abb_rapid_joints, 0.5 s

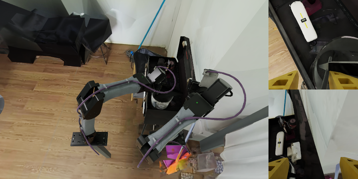R joints -55 41 64 -58 -30 -20, 184 -348 322, 82 -29 -50, -33 -94 0, 62. L joints -60 106 86 -35 -16 -20, 280 -160 162, 52 -34 -78, -56 -83 -1, 34. Camera -193 -21 908, 51 -2 -86, -1 -100 1
T_ROB_R: MoveAbsJ [-54.6,41.4,63.7,-57.8,-29.9,-19.7], vmax, fine, tool0;
T_ROB_R: g_MoveTo 62.2;
T_ROB_L: MoveAbsJ [-59.8,106.0,86.1,-34.6,-15.9,-20.4], vmax, fine, tool0;
T_ROB_L: g_MoveTo 33.6;

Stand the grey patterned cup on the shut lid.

T_ROB_R: g_MoveTo 63.3;
T_ROB_L: MoveAbsJ [-58.9,111.3,80.8,-24.4,-14.7,-19.4], vmax, fine, tool0;
T_ROB_L: g_MoveTo 34.2;
